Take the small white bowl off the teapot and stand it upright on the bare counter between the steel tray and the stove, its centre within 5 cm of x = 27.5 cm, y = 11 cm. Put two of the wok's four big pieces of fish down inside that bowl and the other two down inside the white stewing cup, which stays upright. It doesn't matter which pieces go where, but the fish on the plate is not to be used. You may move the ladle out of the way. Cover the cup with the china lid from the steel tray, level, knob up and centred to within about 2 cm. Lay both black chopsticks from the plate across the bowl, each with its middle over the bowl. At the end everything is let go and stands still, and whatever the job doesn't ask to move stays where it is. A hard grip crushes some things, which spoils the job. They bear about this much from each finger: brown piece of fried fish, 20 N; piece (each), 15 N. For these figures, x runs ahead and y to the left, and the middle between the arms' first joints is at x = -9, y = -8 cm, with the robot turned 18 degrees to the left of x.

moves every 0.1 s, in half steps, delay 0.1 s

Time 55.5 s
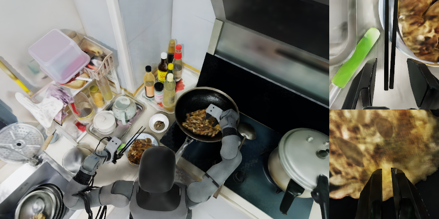C558 R571725373486591539565479573008e565676313 L448740337532584544582499443036e418702280

R496502499
R496502499
R496502501
hold
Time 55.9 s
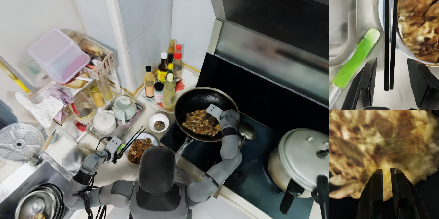C558 R571725373485591538565480573008e565676313 L448740337532584544582499443036e418702280

hold
hold
hold
R498520500 L498512500
R496540503 L498526500502502502500
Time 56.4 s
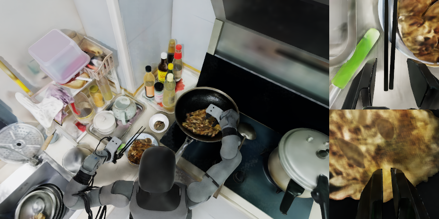C558 R571726373485591538565480573008e565677313 L448740337533584544582498442036e418702279

R496542503 L496536501502502502495
R493532505 L496536503502500502495
R497518505 L498530502
R496516503 L498526500
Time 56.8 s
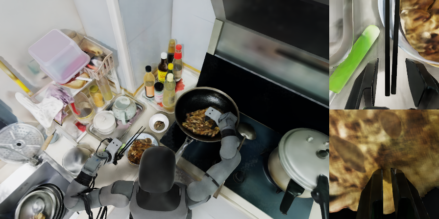C558 R570733373485591538565481573008e565679313 L448745337533583544581499442032e418704278

R498506502 L498516500
L498510500
L498504500500500500492
L498502500500500500492
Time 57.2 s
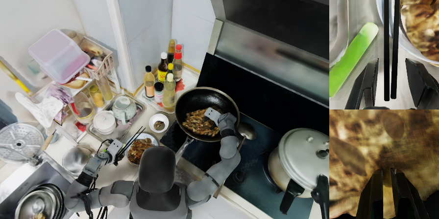C558 R570733374485591538565480573008e565680314 L448747337533583545581499442029e418704278

L498502500500500500484
L498502500500500502485
L498502500500500500487
L500502500500500500491
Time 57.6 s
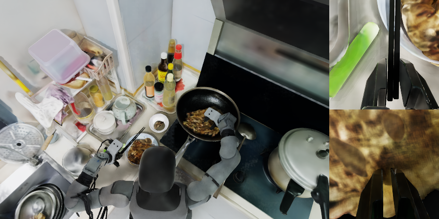C558 R570733374485591538565480573008e565680314 L448747337533583545581499442013e418705278

L500502500500498500491
L500500498500500500495
L500500498498500500495
L500500498498500500495
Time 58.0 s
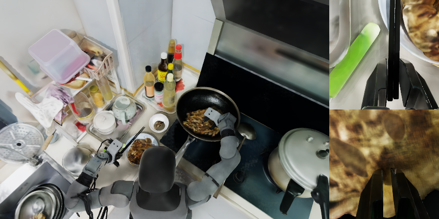C558 R570734374485591538565480573008e565680314 L448747337533583545581499442013e418705278

hold
hold
hold
R502478498 L505478505
R502456498500502498500 L511454514
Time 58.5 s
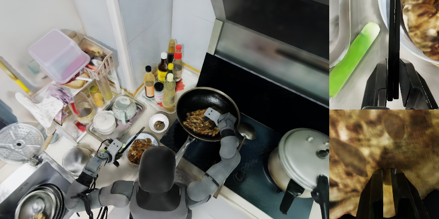C558 R570733374485591538565480573008e566679313 L448747337532584545582500442013e418704279

R502428489508502500508 L526444532504506497490
R507416480515504503508 L538448542505510495490
R509420474520504507512 L543468545503514495490
R498430476520502507508 L545482544503516495490
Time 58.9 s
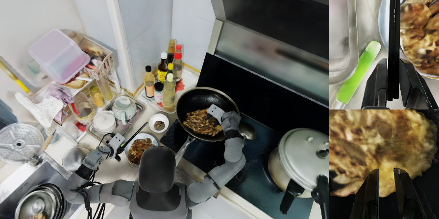C558 R571721372484588544568477570016e568674308 L452738343533583545579502438013e418699286

R496438478520502507512 L543494543505518493490
R494442481520500507508 L543500543505518493490
R495446483519500505511 L547502546504522491490
R493446485520500507508 L549512544501522494490
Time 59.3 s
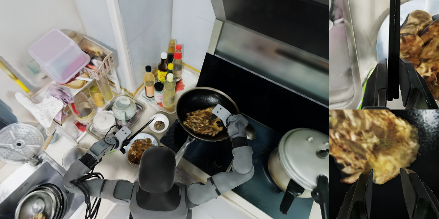C558 R572709367482581556571471565032e573670298 L462732354544577546569504428013e420693297

R493450487519500505510 L550530548496526501490
R494454489517500505506 L551516564503530506490
R493470495511500504500 L557520577509532504490
R494484499506500501500 L556530579509530504490
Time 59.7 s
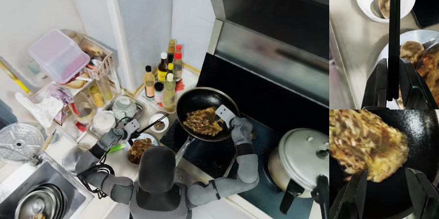C558 R572702365481575563573467561041e574670292 L473736363553576537554503416013e426701310

R496492501 L547544566511522502490
R494492503 L535552555511514502490
R496492503 L518546533508508500490
R496492503 L512532522508506500490
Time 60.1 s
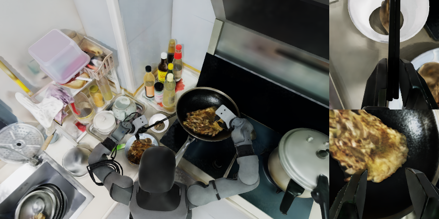C558 R572702365481575563573467560041e575670292 L479744371556576533547504412012e432706317

R498494502 L507510513506504501490
R498496502 L507500507506504501490
L505498503502502502518
L507498503502502500518
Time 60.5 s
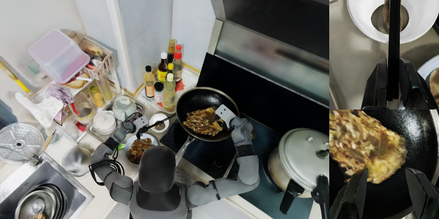C558 R572702365481574564572467560041e575670292 L480747373557575535546506411014e434709318

L506496501502502500515
L508494500
L508494500
L506494501
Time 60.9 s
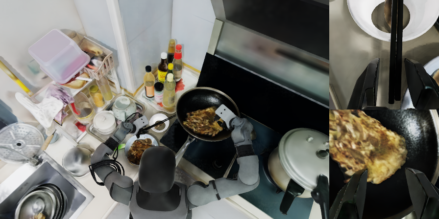C558 R572702365481574564572467560041e575670292 L480747373556575535546507411029e434709318

L504494501
L500468500
L496440499
L482404491
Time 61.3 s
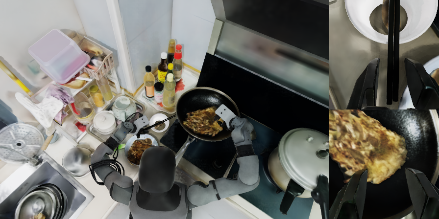C558 R572702365481574564573467560041e575670292 L480743373556575535544508411030e433706318

L470384483
L470398481
L476424482
L488462488
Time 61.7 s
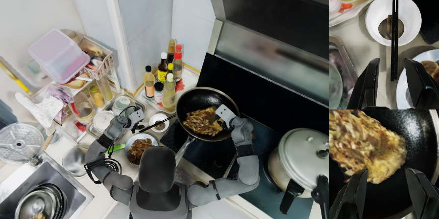C558 R572702365481574564573467560041e575670292 L475727371556575535544508411030e431699317

L493480495
L500492500
L498494502
L496494503
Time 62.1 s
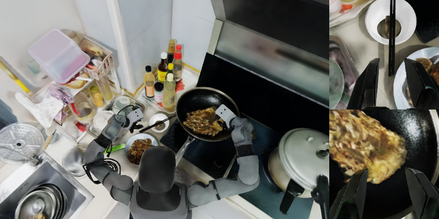C558 R572702365481574564573467560041e575670292 L475725370556575534545507411030e430697317

L498494502
L498494502
L498496502
hold
hold
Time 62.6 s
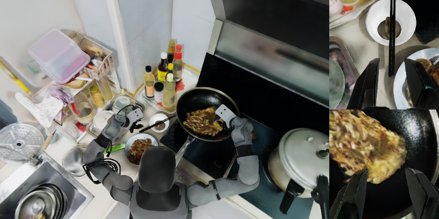C558 R572702365481574564573467560041e575670292 L475724370557575535545507411030e430697317

hold
hold
hold
hold
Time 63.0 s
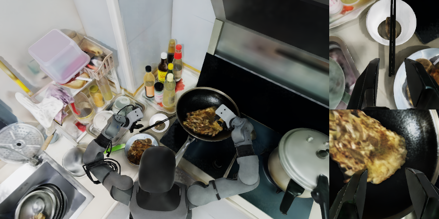C558 R572702365481574564573467560041e575670292 L475724370557575535545507411030e430697317

hold
hold
hold
hold
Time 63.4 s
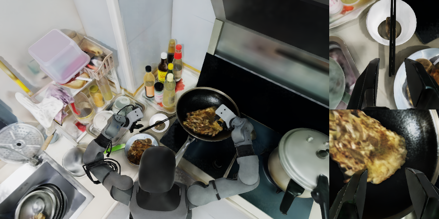C558 R572702365481574564573467560041e575670292 L475724370557575535545507411030e430697317

hold
hold
hold
hold
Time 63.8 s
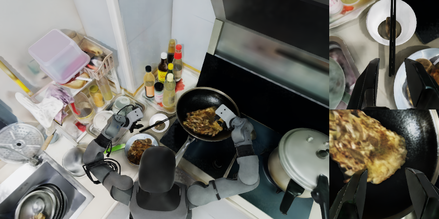C558 R572702365481574564573467560041e575670292 L475724370556575535545508411030e430697317

done
